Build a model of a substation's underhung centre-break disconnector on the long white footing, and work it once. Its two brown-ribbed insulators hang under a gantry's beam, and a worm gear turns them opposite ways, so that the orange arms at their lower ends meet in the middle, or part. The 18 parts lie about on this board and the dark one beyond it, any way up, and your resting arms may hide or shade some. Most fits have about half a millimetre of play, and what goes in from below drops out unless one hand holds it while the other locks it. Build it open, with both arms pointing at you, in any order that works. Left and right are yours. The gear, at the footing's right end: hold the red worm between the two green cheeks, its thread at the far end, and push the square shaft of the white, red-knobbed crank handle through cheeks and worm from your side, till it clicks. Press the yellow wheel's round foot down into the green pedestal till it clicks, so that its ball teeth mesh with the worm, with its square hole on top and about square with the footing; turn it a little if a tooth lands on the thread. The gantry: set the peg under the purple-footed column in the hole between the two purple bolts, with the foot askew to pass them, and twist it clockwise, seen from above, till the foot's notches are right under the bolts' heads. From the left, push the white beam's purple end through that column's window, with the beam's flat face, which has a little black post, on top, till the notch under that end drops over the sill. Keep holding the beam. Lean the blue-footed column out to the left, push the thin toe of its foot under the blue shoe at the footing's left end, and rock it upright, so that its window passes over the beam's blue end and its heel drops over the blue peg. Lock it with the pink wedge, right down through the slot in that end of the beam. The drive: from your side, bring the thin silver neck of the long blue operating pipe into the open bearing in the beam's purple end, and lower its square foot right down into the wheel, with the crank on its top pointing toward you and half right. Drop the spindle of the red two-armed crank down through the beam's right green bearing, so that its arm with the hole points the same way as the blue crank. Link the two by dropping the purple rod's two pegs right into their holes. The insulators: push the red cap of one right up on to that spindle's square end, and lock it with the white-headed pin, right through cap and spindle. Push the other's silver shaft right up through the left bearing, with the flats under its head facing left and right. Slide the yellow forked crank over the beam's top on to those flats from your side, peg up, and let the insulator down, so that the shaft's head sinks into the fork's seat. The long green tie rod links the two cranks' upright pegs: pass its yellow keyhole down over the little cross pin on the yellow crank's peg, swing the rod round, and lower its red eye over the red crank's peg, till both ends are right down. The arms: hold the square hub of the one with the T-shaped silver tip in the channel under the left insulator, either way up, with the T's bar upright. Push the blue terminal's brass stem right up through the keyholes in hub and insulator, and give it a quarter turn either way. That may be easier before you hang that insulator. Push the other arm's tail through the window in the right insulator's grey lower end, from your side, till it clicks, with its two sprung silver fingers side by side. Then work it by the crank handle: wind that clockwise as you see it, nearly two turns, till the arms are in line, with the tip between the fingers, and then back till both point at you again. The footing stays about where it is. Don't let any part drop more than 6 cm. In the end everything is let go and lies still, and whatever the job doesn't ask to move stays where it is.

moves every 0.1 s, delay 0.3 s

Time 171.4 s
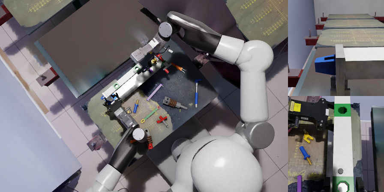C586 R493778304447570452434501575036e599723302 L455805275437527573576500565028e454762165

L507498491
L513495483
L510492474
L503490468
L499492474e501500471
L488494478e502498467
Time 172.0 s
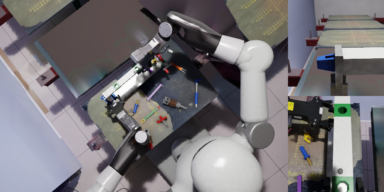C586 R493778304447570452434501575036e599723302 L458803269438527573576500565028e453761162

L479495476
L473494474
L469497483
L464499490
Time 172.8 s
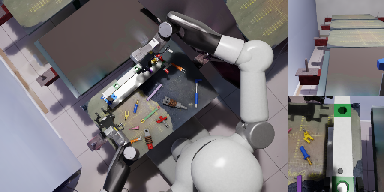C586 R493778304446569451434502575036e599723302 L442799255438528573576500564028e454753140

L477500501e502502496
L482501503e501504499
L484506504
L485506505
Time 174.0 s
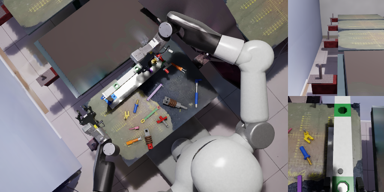C586 R493778304447570452434501575036e599721301 L421803259437528573576500565028e454753139

hold
hold
hold
hold
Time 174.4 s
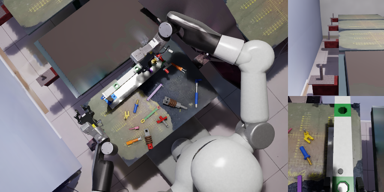C586 R493778304447570452434501575036e599720301 L419804259437528573576500565028e454753140

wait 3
R506492505
R512485510
R512476498500504500489
R509471481501507499489
R507478467501506499493
R505488464502506499500
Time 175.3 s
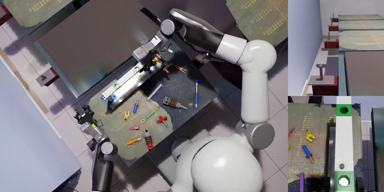C586 R496773305446570453436502577033e602717300 L419803259437528573576500565028e454753140

R505495464501506498500
R504499464501505499500
R504506464501506499500
R505509464501506498500e512507502
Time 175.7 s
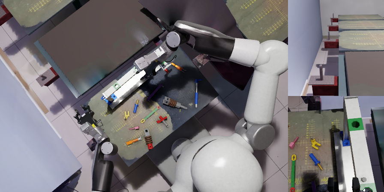C586 R497768291443572460444502583026e611713299 L419803259437528573576500565028e454753140

R505512466501505498500e508510503
R504516466500505499500
R505519467500505498500
R505521468500504498500
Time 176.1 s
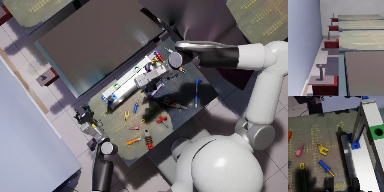C586 R498771277441574467453501588026e616713299 L419803259437528573576500565028e454753140

R504524470501504498500
R505526470500504498500
R504527470500504498500
R504528472500504498500
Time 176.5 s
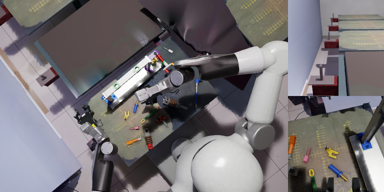C586 R499779266439575473461501592026e615715300 L419803259437528573576500565028e454753140

R504528472500503498500e484516505
R504530473500503498500e483518506
R504531472500503498500
R504531473500503498500
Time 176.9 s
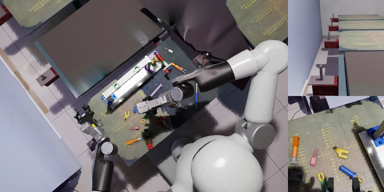C586 R500789256439576479467500595026e610718301 L419803259437528573576500565028e454753140

R505533475500503498500
R505534477500503498500
R505531478e479524501
R504521484499501499500e487519501
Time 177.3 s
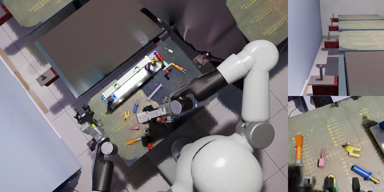C586 R501801247439577484473499596026e602724302 L419803259437528573576500565028e454753140

R502517487
R502517490500501499500
R503517491
R502514492499501499500
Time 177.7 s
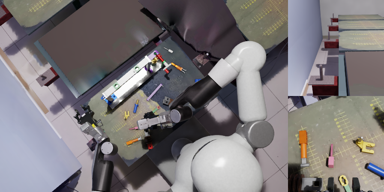C586 R501810241439578485476499597026e595731303 L419803259437528573576500565028e454753140

R501512494
R501510495
R501508496
R500508496500501499500
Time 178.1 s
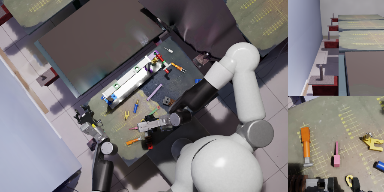C586 R502815238439578486478500597026e591734302 L419803259437528573576500565028e454753140

R500508496
R501507496e497512500
R501505498e500510501
R501502499
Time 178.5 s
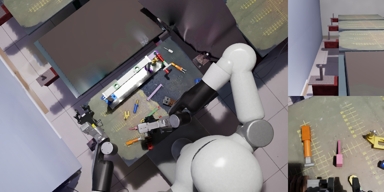C586 R502818236440579487478500598026e590736302 L419803259437528573576500565028e454753140

hold
hold
hold
hold
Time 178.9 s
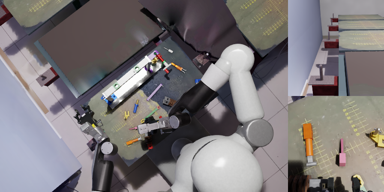C586 R502819236440579486478500598026e588739301 L419803259437528573576500565028e454753140

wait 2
R492511498
R486519497500500501500
R487521495
R491517496
R495510497
R496508497
R495508498
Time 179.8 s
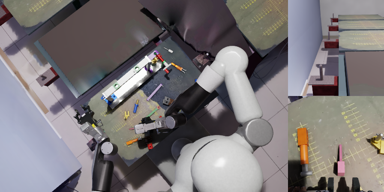C586 R497826235439578487479500598026e585742300 L419803259437528573576500565028e454753140

R495509498
R497506498e499508499
R497505497e499508499
R496505498
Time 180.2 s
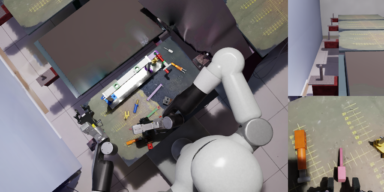C586 R495829235439578487479500598026e582745299 L419803259437528573576500565028e454753140

R495506498
R496505498
R498504498
R499503498
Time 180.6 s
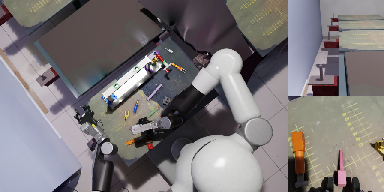C586 R493831235439578487479500598026e581747299 L419803259437528573576500565028e454753140

R500502498500499500475
R500501499500499501475
R500501500500500500486
R500501500500500500490
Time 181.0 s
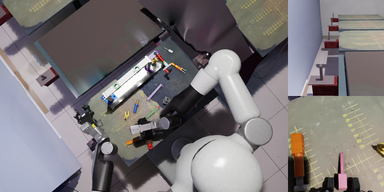C586 R493832234439578486478500598015e581748298 L419803259437528573576500565028e454753140

R500501500500500500490
R501501499500500500490
R501501499
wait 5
R500490501 L515500498502502501500
R500480502501500501490 L530501497504505502500
R497473506 L538506495504506502500
R496478515504500506490 L537506494504506502500
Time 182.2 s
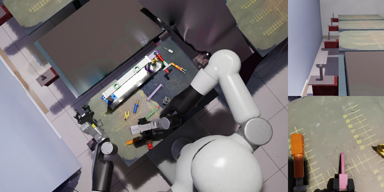C586 R493832234439578486478500597011e581747298 L421802260438525574576500565028e454753139

R494483525508500509490 L538506494505507502500
R497488529509501509490 L536506494505506502500
R497488528509501510490e518501506 L537507494504506502500
R497489528509501510490e518503506 L539506495504506502500
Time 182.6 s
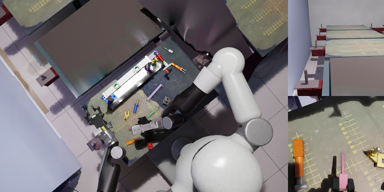C586 R492823239434574491478492597011e585744300 L436802258444516581582498557028e455755138

R499492527508501509490 L538506495504506501500
R498492527508501509490 L538506495505507501500
R498491528509501509490 L538505495505506502500
R497489528509500509490 L538507494504506502500
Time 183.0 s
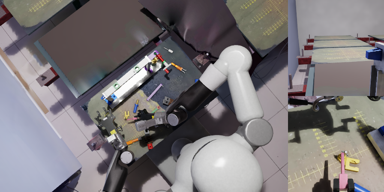C586 R491819249423564500480477595011e591743302 L451803257451508587587498550028e456758138

R497488532510500510490 L524505497502504500500e505511498
R496487536511500512490 L508505498e504506496
R498491528508501508490e516503503 L501501499
R498489522509500509490e512505502
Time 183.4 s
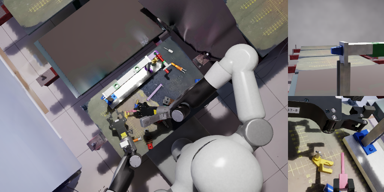C586 R490815260415552507484462591011e596742303 L463804255458501591591498542028e457762138

R495484521512499513490
R495483513513499513490
R493480502513498513490
R492479494513497513490
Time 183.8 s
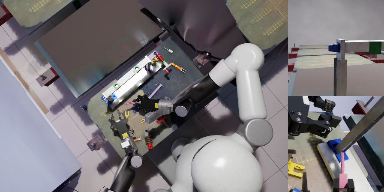C586 R488809270408536513490446583011e600743304 L464804255457501590590497543028e458763138

R492479495513497512490e496512499
R492479494513497512490e498512499
R493478497513498513490
R492478495514496512490
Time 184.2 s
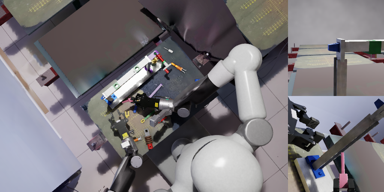C586 R485800268402515513499429570011e598745304 L464804255457501590590497543028e458763138

R492479495514495511490
R492477497514496512490e499507499
R491476497515496512490e501510499
R492479498514496511490
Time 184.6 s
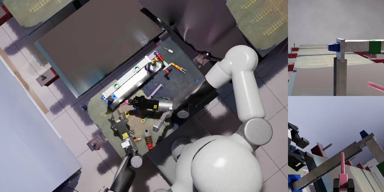C586 R482791266401495509509417556011e596748303 L464804255457501591590497543028e458763138

R492478497514495511490
R492476496515494511490
R491475496516494511490e499499500
R491475496516494510490e501499500
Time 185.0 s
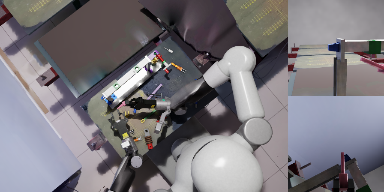C586 R479782264403477498521410538011e595749303 L464804255457501591590497543028e458763138

R492476499515495509490
R491475498516494509490
R491474496516493509490
R491474496516494509490e496490499
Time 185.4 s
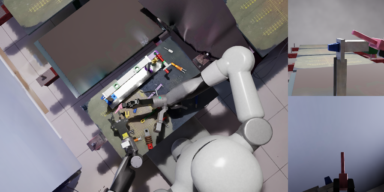C586 R476773261408466483531407520011e593747303 L464804255457501591590497543028e458763138

R491473496517494509490e496490499
R491473497516493508490
R491473496517493507490
R491473496518493507490
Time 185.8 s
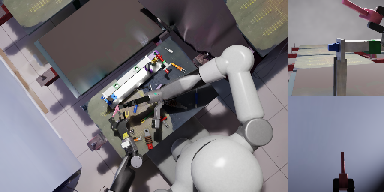C586 R473764258415461465541409502011e590742302 L464804255457501591590497543028e458763138

R491473496518493507490
R491473496518494506490
R491473495518494505490e495481496
R492474495518493505490e494482495
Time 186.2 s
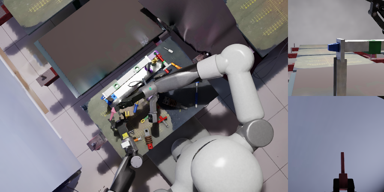C586 R470754256423465447550415485011e587735301 L464804255457501591590497543028e458763138

R492474497518493505490
R492485501519494504490
R493495506519494504490
R493503509518494502490
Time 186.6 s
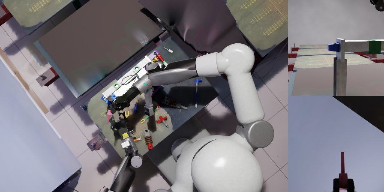C586 R467746253432476431557423470011e584728299 L464804255457501591590497543028e458763138

R493504509518495502490
R493505509519495502490e489497494
R494505509519495501490e489499494
R493503510518496501490
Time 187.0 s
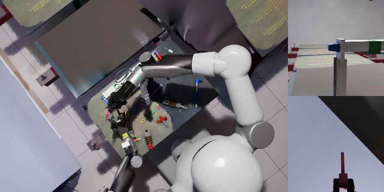C586 R465747256439494421563435457011e579723295 L464804255457501591590497543028e458763138

R493505508519496500490
R493504508519497500490
R493504509519497500490e490494491
R494505509519497499490e491495491
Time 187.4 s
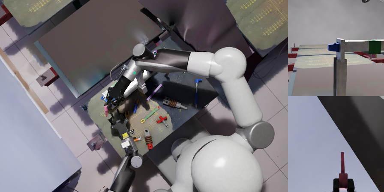C586 R463751260445517418566449445011e574721292 L464804255457501591590497543028e458763138

R493502508518498499490
R494504508519498498490
R494503509520499499490
R494504509520500498490
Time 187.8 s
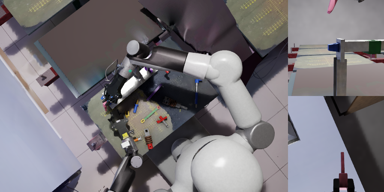C586 R461756263449540424567464436011e569717287 L464804255457501591590497543028e458763138

R494504509519500498490e494492491
R495500505511500499490e497500497
R495497502508500500490
R496503505511500499490
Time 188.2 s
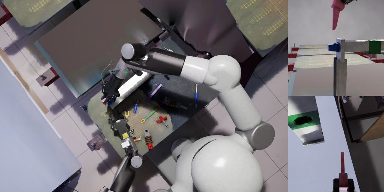C586 R459760268452563439567481428011e566713282 L464804255457501591590497543028e458763138

R496502505512501499490
R496501506512501499490
R497501505512501498490
R496501504511501498490e497496495
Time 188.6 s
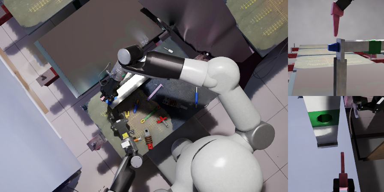C586 R457761270452571448566490426011e565711280 L464804255457501591590497543028e458763138

R497500504509500499490e499499498
R497498499
hold
R500498500
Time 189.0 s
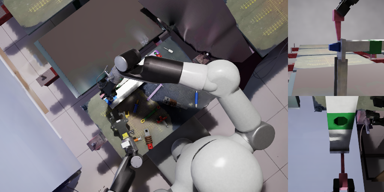C586 R457762272454580460565500424011e564709278 L464804255457501591590497543028e458763138

R500498500
R500498500
R499497501
R499497501
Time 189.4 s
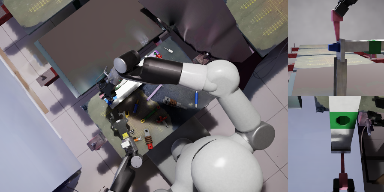C586 R456763271454580461566500424011e563709278 L464804255457501591590497543028e458763138

R499497501
R500498500
R500498500
R500498500
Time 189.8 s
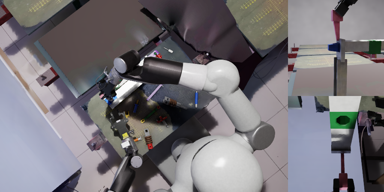C586 R456762272454580461565500424011e563709278 L464804255457501591590497543028e458763138

R499497501
R499497501
R499497501
R500498500
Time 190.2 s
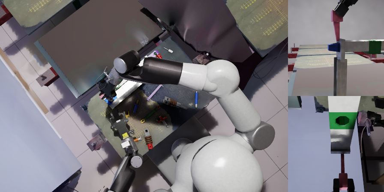C586 R456763271454580461565500424011e563709278 L464804255457501591590497543028e458763138

hold
R498501500499502501490
R496503501499503501490
R498502500
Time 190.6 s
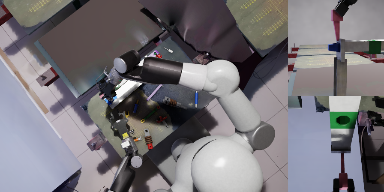C586 R456763271454580461566500424011e563709278 L464804255457501591590497543028e458763138

R499501499
R500501498
R500501500
R499500502e500507505
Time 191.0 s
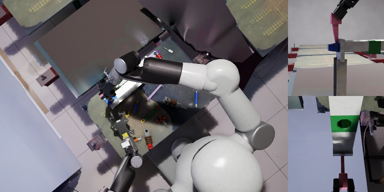C586 R456764272453579461564500423011e564709278 L464804255458501591590497543028e458763138

R499500501e500508505
R499500499
R500501500
R500502500
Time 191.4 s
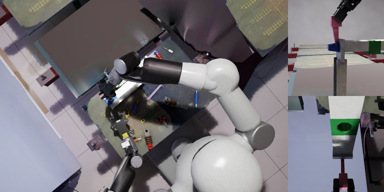C586 R456765272453579461564500423011e564710279 L464804255458501591590497543028e458763138

hold
hold
hold
hold
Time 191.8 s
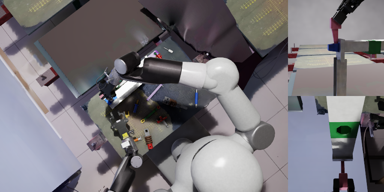C586 R456766272453579461564500423011e564711280 L464804255458501591590497543028e458763138

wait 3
R500504500
R500507501
R501509501
R501508501
R501508500501500500490
R500508501
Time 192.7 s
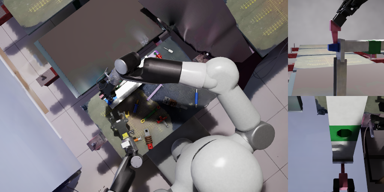C586 R455768272453579461564500423011e564712281 L464804255458501591590497543028e458763138

R501507501
R501504501e502506505
R500502500e502505504
hold
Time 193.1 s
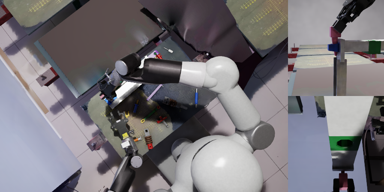C586 R456770272452579462564501423011e565713281 L464804255458501591590497543028e458763138

hold
hold
R501501500500500500514
R501501500500500500508
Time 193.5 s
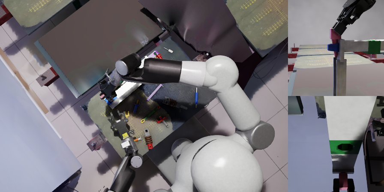C586 R456771272452579462564501423011e565714282 L464804255458501591590497543028e458763138

R500501500500500500506
hold
hold
hold
R501493501 L505503514496498495509
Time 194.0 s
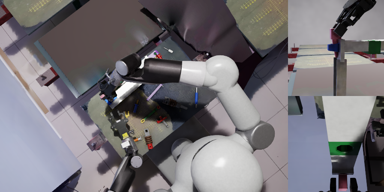C586 R456771272452579462564501423019e565714282 L464804255458501591590497543028e458763139

R502488502 L510506528492497491509
R502487503 L512499528495499492506
R502487503 L515500525495499493500
R502485503 L519506526492499492500
R501485503 L522503528493501492500
R501490502 L524503525493502493500
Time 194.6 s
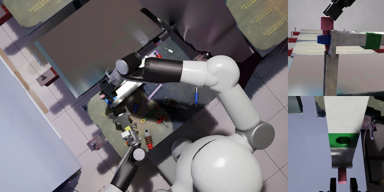C586 R457768272453579461564501423019e566713282 L467808264455518587588492547036e457767146

R500496501 L527504523492502494500e505516525
R500498500 L529505523492502494500e508517526
L531506519492503494500
Re501504503 L533506517491504495500
